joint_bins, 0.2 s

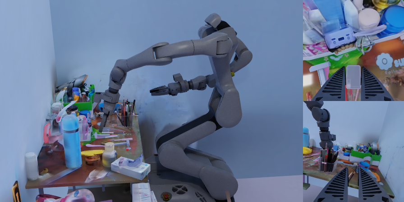R joints -142 -1 3 -131 -8 25 4, 320 -207 143, 98 11 -13, 14 -98 17, 29. L joints -19 13 119 -57 -142 39 35, 646 39 19, 30 -6 -95, -21 -98 -1, 46. Camera 556 1842 838, -10 -93 -34, -99 11 0

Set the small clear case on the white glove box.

128 128 128 128 128 128 128 63 128 126 128 131 128 130 127 74
